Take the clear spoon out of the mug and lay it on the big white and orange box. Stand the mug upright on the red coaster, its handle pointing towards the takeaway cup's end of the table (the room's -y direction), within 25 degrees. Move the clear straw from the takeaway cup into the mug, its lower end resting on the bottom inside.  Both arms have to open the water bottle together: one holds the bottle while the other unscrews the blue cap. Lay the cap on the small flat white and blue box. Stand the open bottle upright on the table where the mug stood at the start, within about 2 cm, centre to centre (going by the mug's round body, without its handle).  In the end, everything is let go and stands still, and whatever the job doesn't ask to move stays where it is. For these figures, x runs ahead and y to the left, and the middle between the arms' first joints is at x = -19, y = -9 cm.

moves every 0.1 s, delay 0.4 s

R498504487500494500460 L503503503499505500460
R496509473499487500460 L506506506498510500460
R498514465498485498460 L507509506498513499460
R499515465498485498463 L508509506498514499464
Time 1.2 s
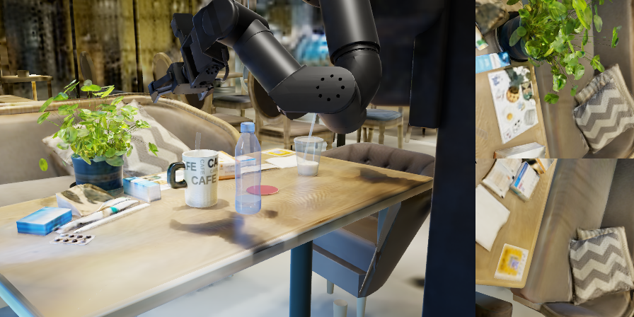C513 R582534658430557543551497586107e660529570 L464536545461556573588500547107e543527457

R498511472498488499476e525483495 L505508504498510499477
R498512472498488499487e526482498 L506508505497510499487
R499513470500486498500 L508508506497512500500
R499513472499488498500 L506507505498511500500
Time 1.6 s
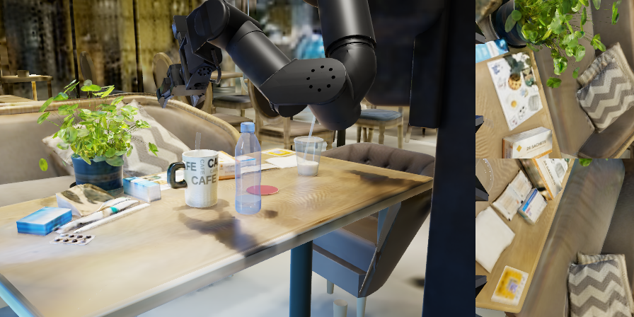C513 R579537645422557527532498595056e667524566 L466538548474557577595501531056e538524452

R499511476498490498500 L506508504498510499500
R498509479498490499500 L505508505498510499500
R498508482499492499500 L505507505498509500500
R499507486499494499500 L504504503499507500500
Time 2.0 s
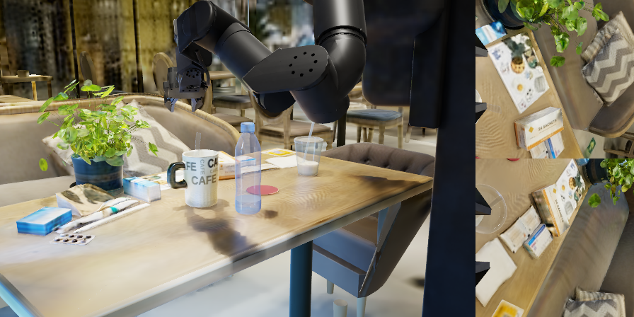C513 R578540636419557514516498599043e675518565 L469540550484560579598502518043e532520449

R500504492499497500500 L504505504499508500500
R501502498 L504506505498509500500
Re504496502 L504506504498509500500
Re504496503 L503504503499507500500
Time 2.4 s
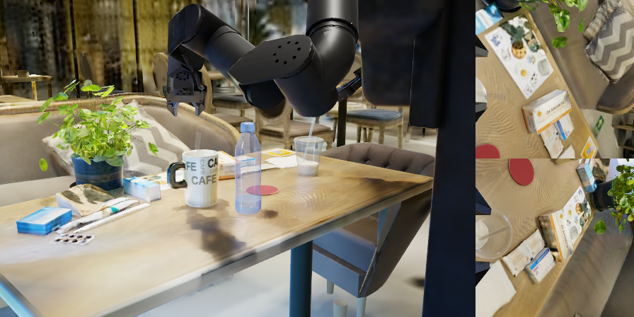C513 R577543628419559503504500600043e678515565 L471543552495562579600501505043e527517447

R502502500 L503504503499506499500
L503504504499506500500
L503503504499506500500
L503504503499506500500
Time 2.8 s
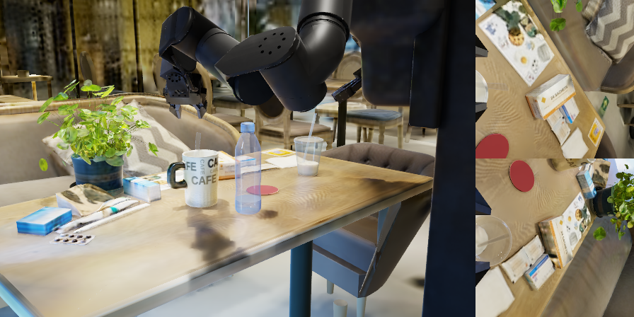C513 R577544626419558501502500600043e680514565 L473545554506563577600501492043e521515446

L501502502499503500500
hold
hold
hold
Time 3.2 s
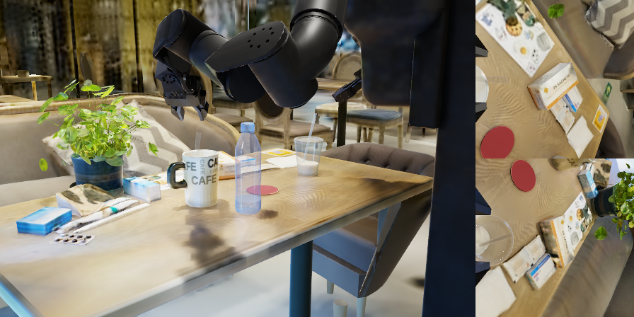C513 R577544626419559502502500600043e680514565 L474546555512564576599500484043e518513447

hold
L501511509
L502523519500501500500
L503521517
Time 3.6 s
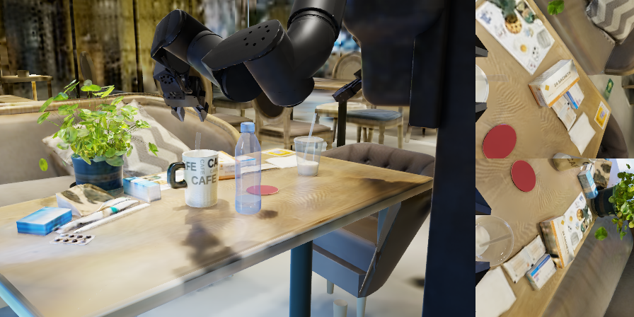C513 R577544626419559502502500600043e680514565 L474546555513564575598500482043e517513447

L503521518
L502524522
L504522519
L504517517
L503516517
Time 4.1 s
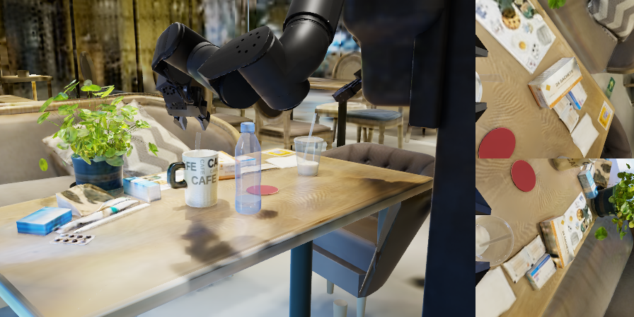C513 R577544626419559502502500600043e680514565 L475554561514565575598501482043e515515451

L502509511501501500460
L501502504501501500460
L499500500500500500470
L500501500500500500489
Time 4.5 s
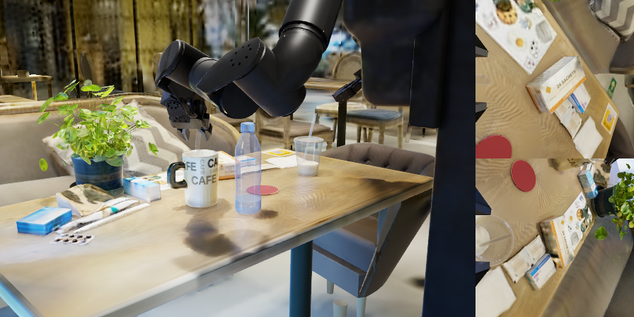C513 R577544626419559502502500600043e680514565 L476562569514565575598500482043e514519456

hold
hold
hold
L502489502500502500500
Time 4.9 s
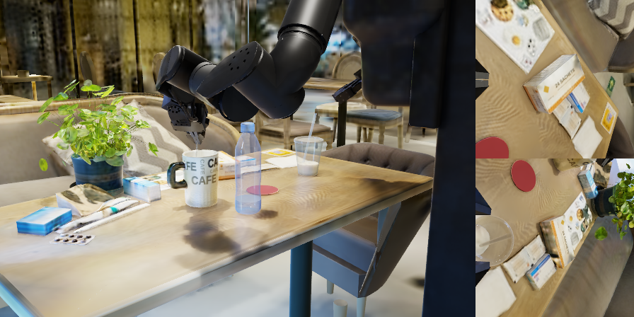C513 R577544626419559502502500600043e680514565 L476563570514564575598501481001e514520458

L503477505500503500500
L506461508500508500500
L509454508500513501500
L510448509501517502500
L513447508501519501500
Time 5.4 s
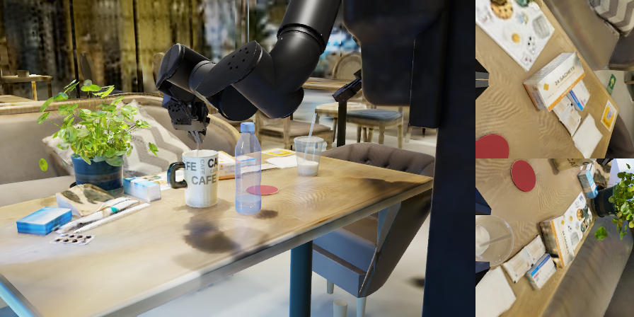C513 R577544626419559502502500600043e680514565 L478560571516564575598500479001e511518459

L510451508501517501500
L509457508500514501500
L505476505500508501500
L501491502
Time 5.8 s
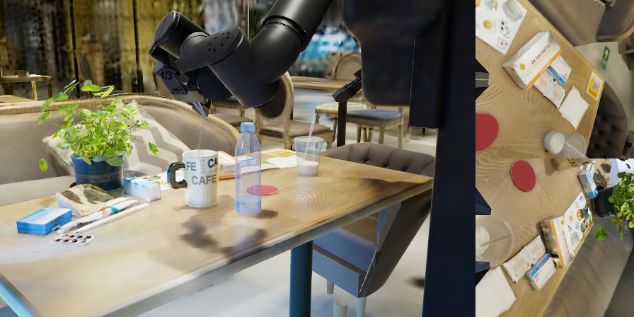C513 R577544626419559502502500600043e680514565 L482543574531564570592499460001e503514461

hold
hold
hold
L502499505501505504500
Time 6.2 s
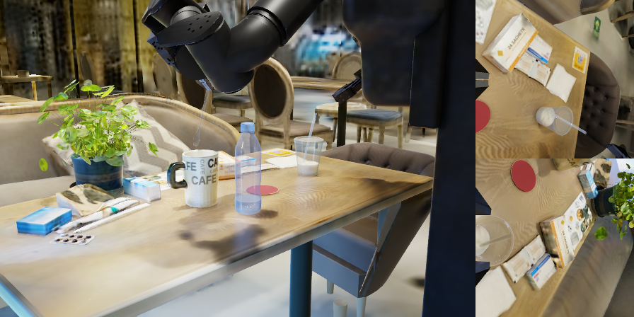C513 R577544626419559502502500600043e680514565 L485529576542564564584500445001e494509465

L504498510502510507500
L504497514503513509500
L504496516503514511500
L504496517503514511500
L505495518504515511500
L505496518504515511500
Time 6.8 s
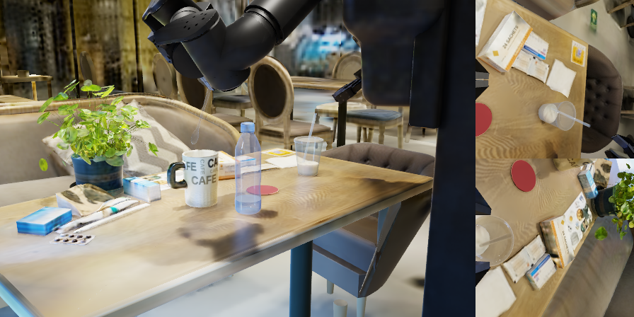C513 R577544626419559502502500600043e680514565 L487529578544566561578507437001e492508467

L505496518503515511500
L505496518503515511500
L505495518504515511500
L504499517504515511500
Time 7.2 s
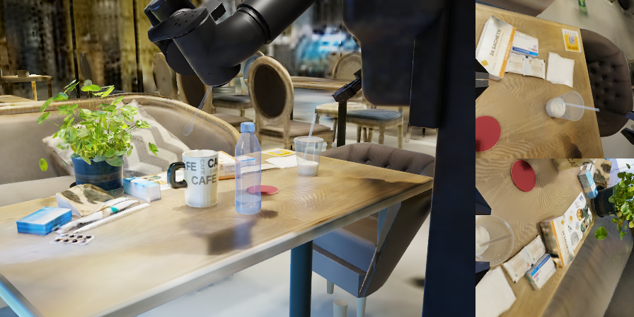C513 R577544626419559502502500600043e680514565 L489527585545570555560522423001e488506475

L504503517503515511500
L504512515503515511500
L504519514504515511500
L503525512503515511500
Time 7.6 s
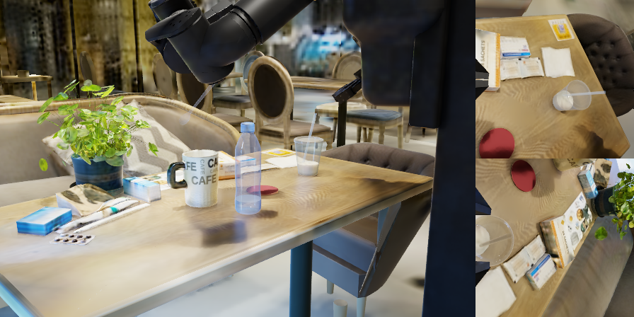C513 R577544626419559502502500600043e680514565 L491526592545576548534536413001e485506485

L503527513503515511500
L503527513503515511500
L503527512503515511500
L503527512503514510500
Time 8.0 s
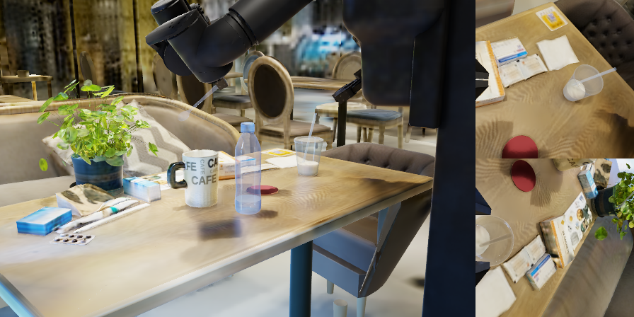C513 R577544626419559502502500600043e680514565 L493532597542580543510543410001e485506492

L503528512503514510500
L504527512503515511500
L504527512503515511500
L503526512503515511500
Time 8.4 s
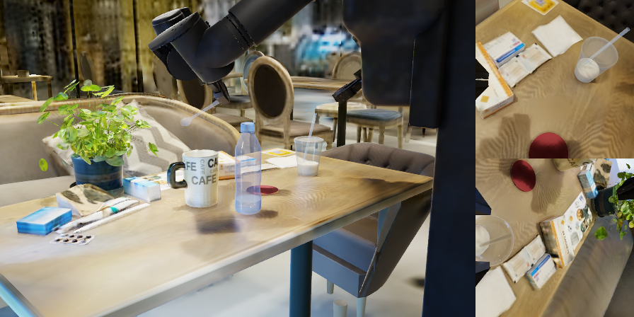C513 R577544626419559502502500600043e680514565 L494545603537585538479547414001e486507502

L503527512503515511500
L503526512503515511500
L503526512503515511500
L503526512503515511500
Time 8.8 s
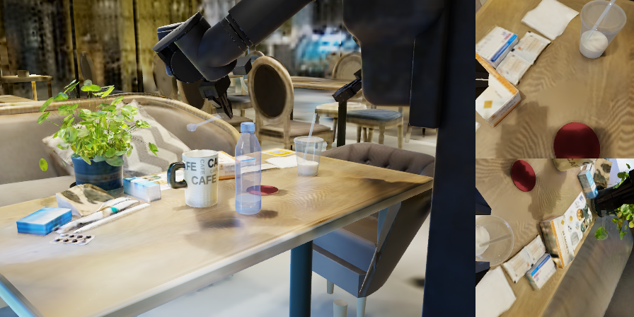C513 R577544626419559502502500600043e680514565 L495555607531588535456546423001e487506510

L504526512503515511500
L504524511502513510500
L503521508501511508500
L502514505501507504500
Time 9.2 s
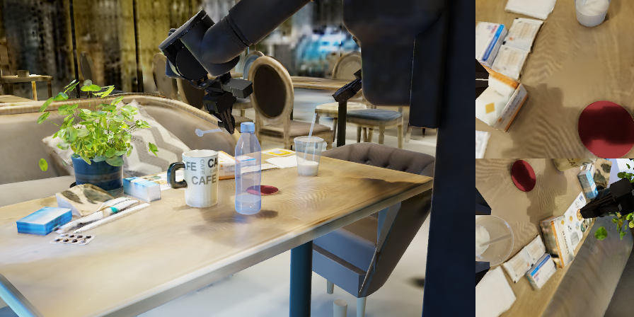C513 R577544626419559502502500600043e680514565 L496567611524591533433540437001e489505519

L501512503501503502500
L500512502500502502500
L501511502
L501509502500501501500
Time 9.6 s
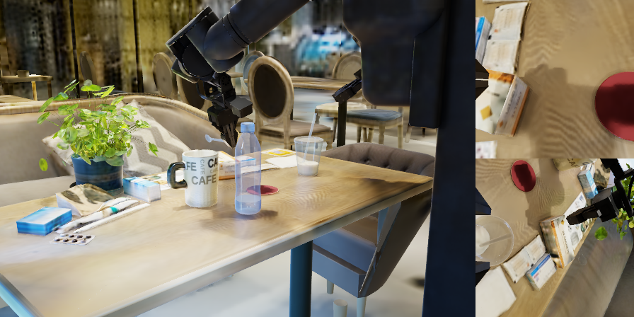C513 R577544626419559502502500600043e680514565 L498577615518593533418533452001e491503526

L499507502
L500506501
L500505501
L500505501
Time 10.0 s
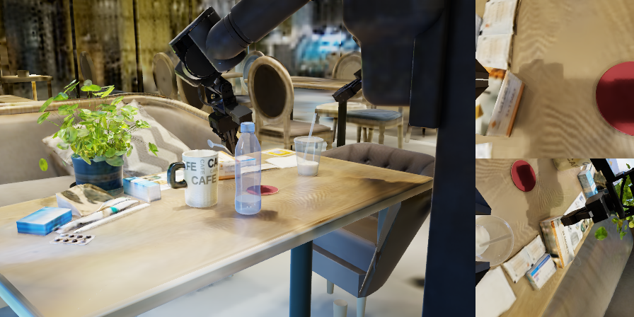C513 R577544626419559502502500600043e680514565 L498582616517593532417531454001e492503528

L500506501
L501505501
L501502501
hold
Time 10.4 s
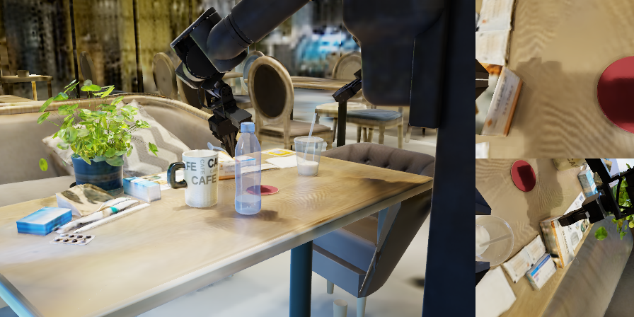C513 R577544626419559502502500600043e680514565 L498584616517593532416531454001e493504529

hold
hold
L500501500501500500514
L500501500501500500514
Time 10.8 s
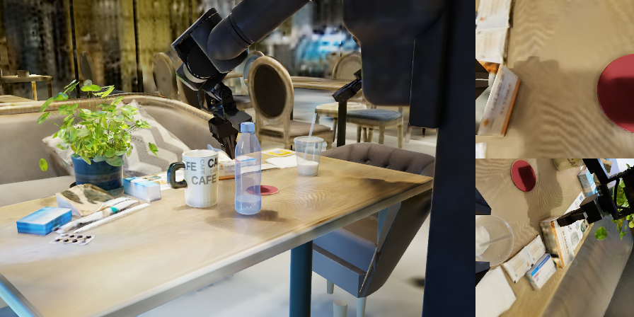C513 R577544626419559502502500600043e680514565 L498585616517593532416531454001e493504529

L500500499500500500511
hold
hold
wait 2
L499486498500502500513
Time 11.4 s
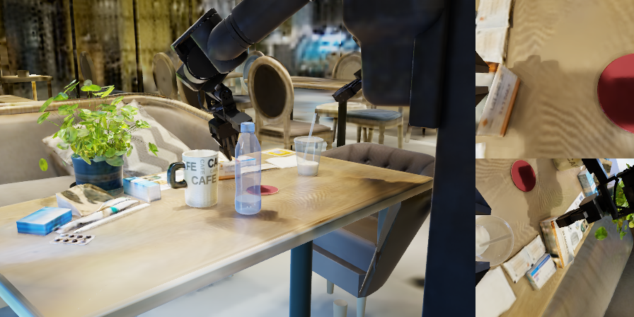C513 R577544626419559502502500600043e680514565 L498585616517593533417531454014e493504529

L498473495500503501513
L494467490500508503540
L493469483499512503540
L490472477498515505540
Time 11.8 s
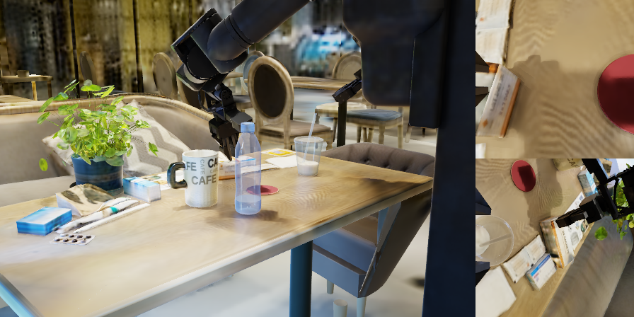C513 R577544626419559502502500600043e680514565 L498585615517593532416531455016e492503528

L489476473498518506540
L488478472498519506540
L488478472498518506528
L489478472498518506513e481469486
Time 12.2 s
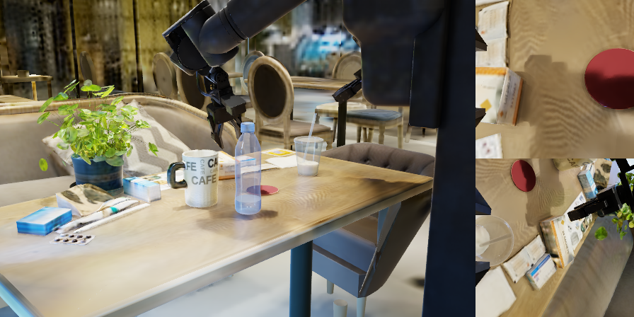C513 R577544626419559502502500600043e680514565 L496572608518595527409526469065e487498524

L489478472498518506500e481465485
L485481470498519507500
L487484470498519507500
L490490471498518506500
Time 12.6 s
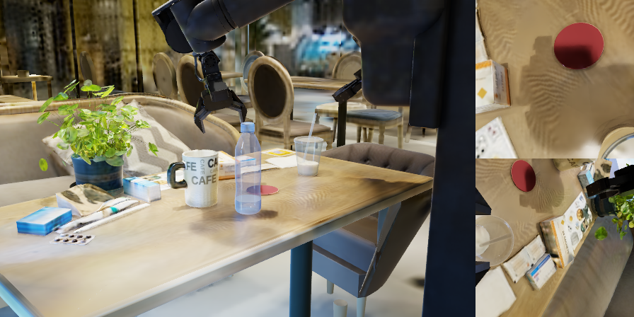C513 R577544626419559502502500600043e680514565 L493564597518596520403520491105e481492520

L491495471498519506500e489469482
L490499470497519506500e490467482
L487500468497519507500
L489502469498518506500
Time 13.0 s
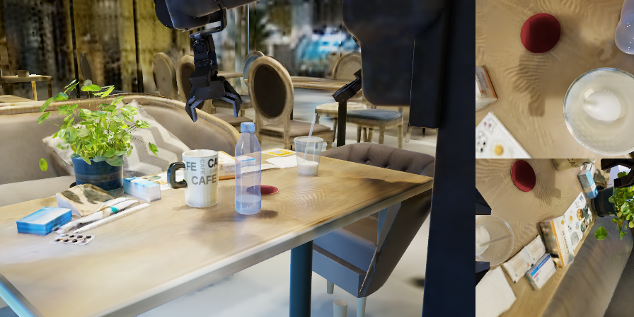C513 R577544626419559502502500600043e680514565 L488557584514598512403512520107e475479512

L491502470497518505500
L494501481498511503500
L495500485499509503500
L494501485499510503500e499486490
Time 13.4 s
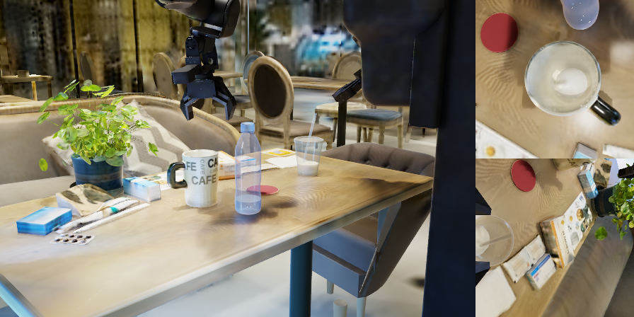C513 R577544626419559502502500600043e680514565 L484557573510599507410506543107e472470505

L495501483499509503500e499486490
L495500487499507503500
L497500490499506502500
L497500492499506502500
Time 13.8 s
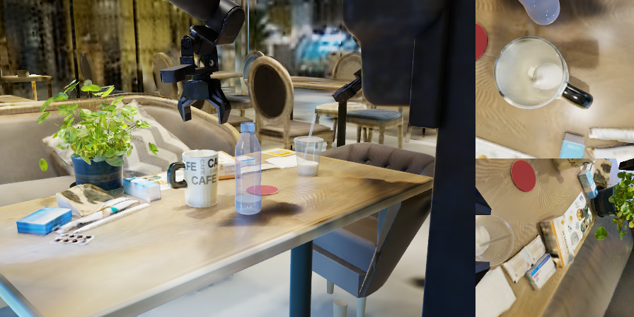C513 R577544626419559502502500600043e680514565 L481557565506600503419503558107e470465499

L497500493499505501500
L498500494500504501500
L498500495500503501500
L499500494500503501500
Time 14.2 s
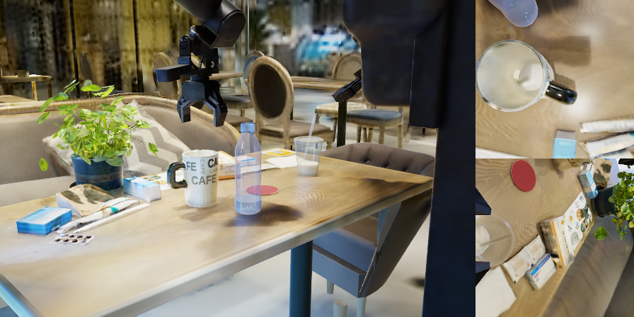C513 R577544626419559502502500600043e680514565 L480558560502600501425501566107e470461496

L498500495500504501500
L499500496
hold
hold
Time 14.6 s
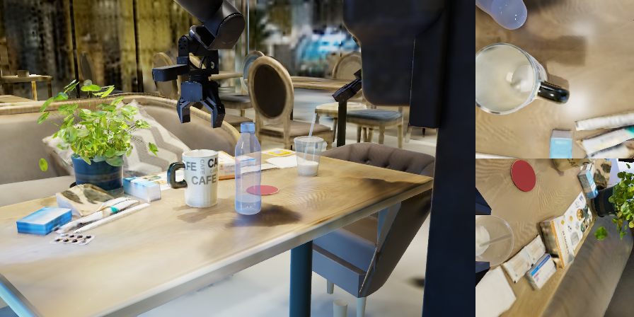C513 R577544626419559502502500600043e680514565 L479558557500600500429500571107e470460494

hold
hold
L500515501
L500530501
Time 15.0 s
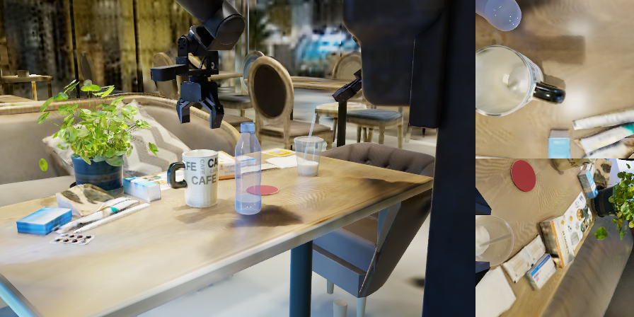C513 R577544626419559502502500600043e680514565 L478558556500600500431500572107e470460493

L501525499499499500500
L501525498
L501532501
L502527499
L501523499
L499523500
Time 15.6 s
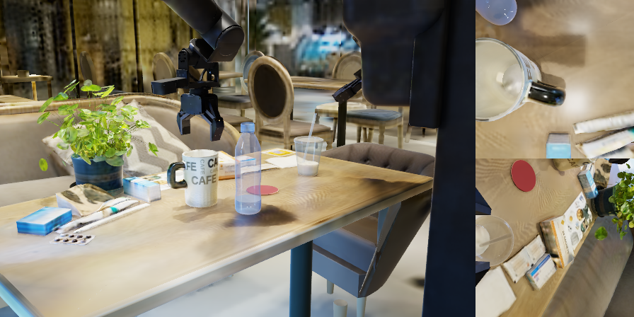C513 R577544626419559502502500600043e680514565 L478568557499600501430499572107e470464495

L501517499
L501507498499499499460
L500501500500500500460
L500500501500500500460
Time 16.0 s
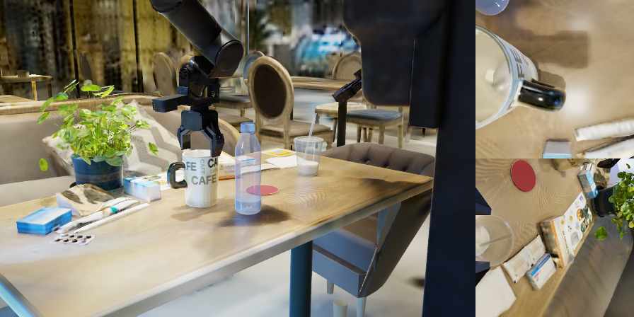C513 R577544626419559502502500600043e680514565 L478578557500600501430499572107e471469498

L500501501500500500460
L500500501500500500460
L500500501500500500460
L500490500500497500490
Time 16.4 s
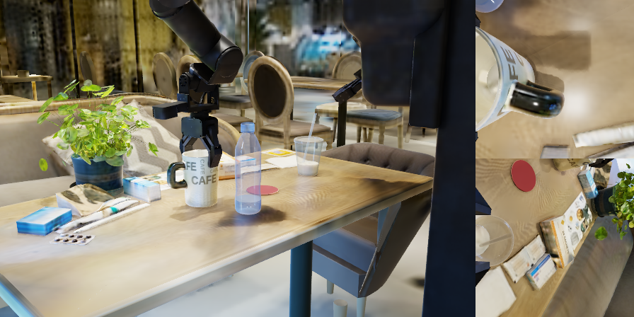C513 R577544626419559502502500600043e680514565 L478580556500600500430500572090e471471499

L500480500500494500490
L499474503501493501490
L498473505501493501490
L499483503501496500490
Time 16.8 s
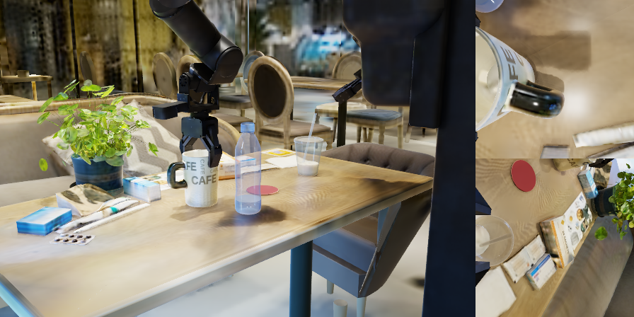C513 R577544626419559502502500600043e680514565 L479579556501600499429501570090e471470499

L497492503
L498498501
L499498501
L499498501
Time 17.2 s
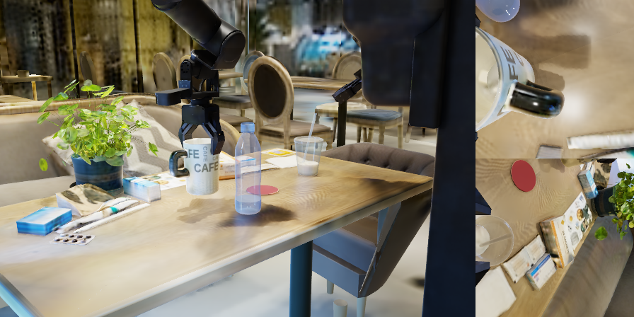C513 R577544626419559502502500600043e680514565 L479571556500600499423501564090e471468497

L499498501
L499499501
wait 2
L501499504500494500490
L503498507500488500490
L506498510500484500490
L507499511500482500490
L508499513500481499490
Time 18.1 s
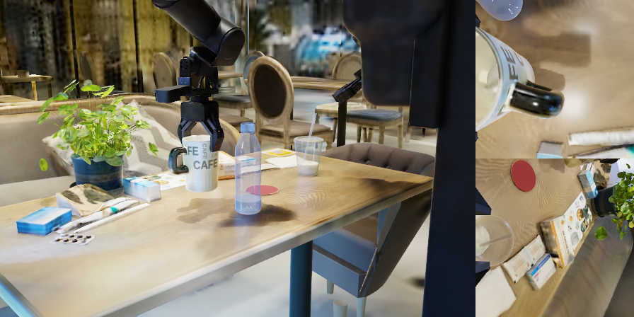C513 R577544626419559502502500600043e680514565 L479570557500600500421500561090e471469498

L508500512500481499490
L508500513501481499490e503509514
L509501512500480499490e502503514
L506500512500480500490
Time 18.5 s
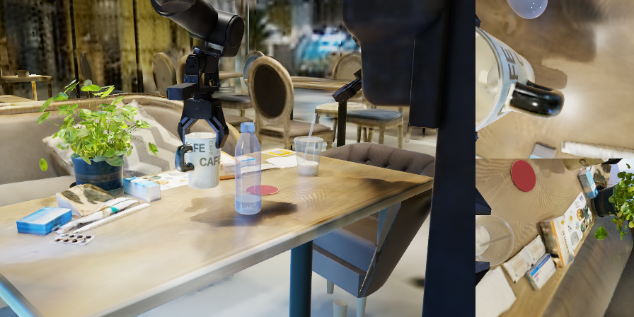C513 R577544626419559502502500600043e680514565 L481569561499600500408500539090e472473502

L506501512500481500490
L508502512500481499490
L509502512500480499490
L509503509499480499490
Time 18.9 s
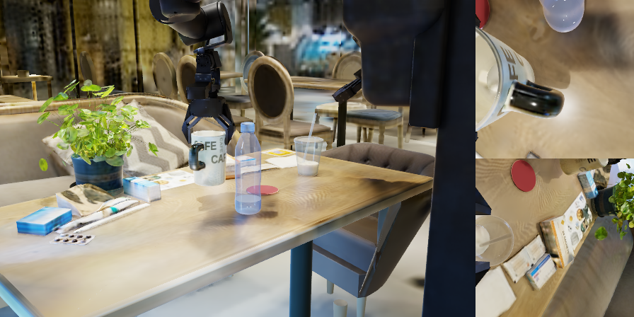C513 R577544626419559502502500600043e680514565 L484568565500600500401500515090e473477506

L509503508499481499490e501501502
R490509500503500503500 L510503507499481500490
R480519499506500506500 L510502507499481500490
R475526496505500508500 L512502506500483499490
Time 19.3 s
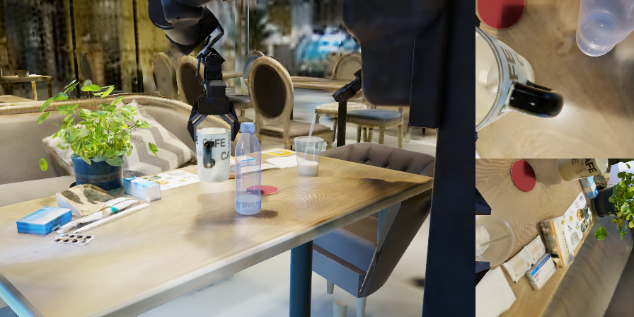C513 R577544626419559502502500600043e680514565 L487568571500600501402500482090e474479508

R473526496505500508500 L511502504500484499490
R481519497503500505500 L509502502499489499490
R481516498502499505500e493507508 L509501504499487499490
R477517501503500505500e491509511 L511501506500483500490
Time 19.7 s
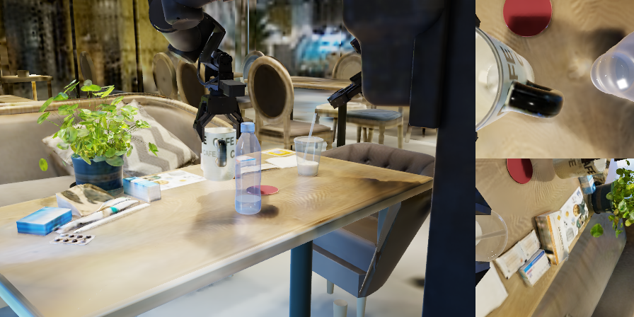C513 R572549627416554506503494600043e679515564 L490568574499600501409500459090e474480508

R479517499502500503500 L514501506500482499490
R482511499 L515501505500481499490
R489504500500499501463 L515501505500481499490
R495500501500499501463 L516501503500482499490
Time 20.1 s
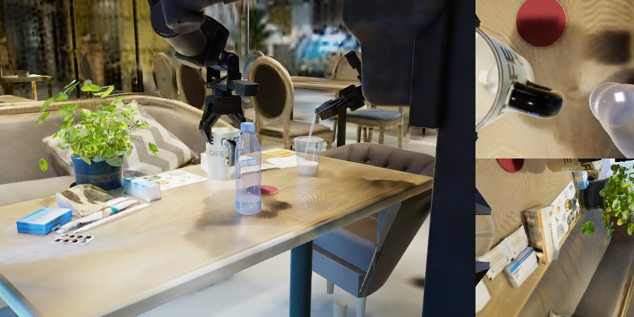C513 R562558627411545509504488599043e674519564 L493568577499600500422499437090e474483506

R499499500500500500475 L516501503500482499490
R499500500500500500494 L517501503500481498490e506516495
Re503498505 L517501502500481499490e507518496
Re504498506 L517502502500482499490
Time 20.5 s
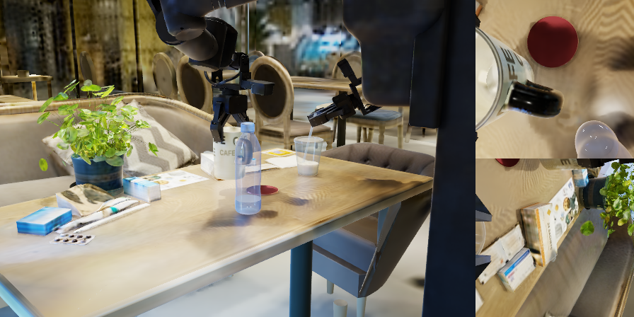C513 R558560627411544509503487599022e672521566 L498568579499600500440500420090e475486504

L518501503500482498490
L518500503500482499490
R499494501498500498500 L518500503500482499490
R498489502496500495500 L519501502500482499490
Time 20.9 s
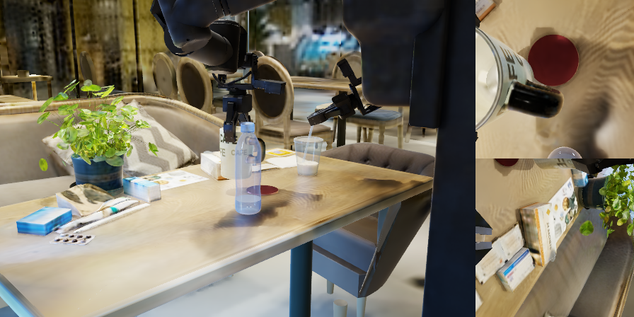C513 R558560627411544509503487599007e672521567 L503568581499600500468500405090e477492502

R496483503495500494500 L519501502500482499490
R494479505495500493500 L520501501500482499490
R493475506496500493500 L520501501500482499490
R493472506496499494500 L520501501500482499490
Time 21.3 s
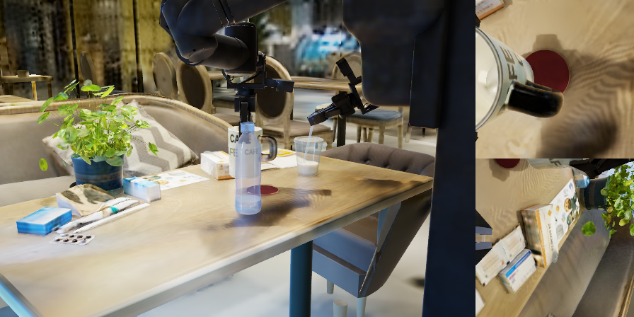C513 R558560626412547508503490599007e672521569 L508568582499600500493500400090e479497504

R494470504498499497500 L518503500500482499490
R495469504500500499500 L516504500500482499490
R498469502 L511507499499482499490
R499467502 L508509499499482499490e509507513
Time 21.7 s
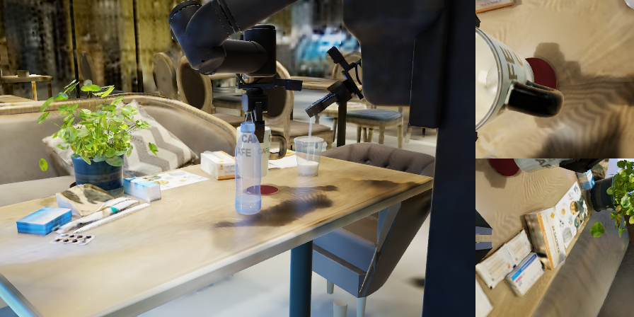C513 R556552628419558502502500600007e669523577 L514568583499600500525501403090e484503508

R499469502 L504510499499482499490e509507511
R498473501 L503509500500485500490
R499478501 L502507500500489500490
R499482501 L503507499500491499490
